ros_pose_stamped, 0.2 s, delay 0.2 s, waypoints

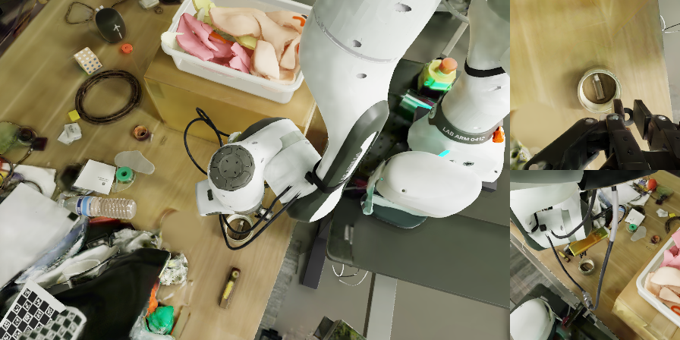R 384 288 221, -3 -14 -99, -96 27 -1, 17. Camera 293 519 1033, 12 -37 -92, -95 -31 0
pose: {position: {x: 0.3838, y: 0.2877, z: 0.2212}, orientation: {x: 0.604, y: -0.794, z: 0.045, w: 0.054}}
gripper: {position: 0.0169}

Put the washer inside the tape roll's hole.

pose: {position: {x: 0.4075, y: 0.2955, z: 0.1212}, orientation: {x: 0.613, y: -0.789, z: 0.015, w: 0.020}}
gripper: {position: 0.0000}
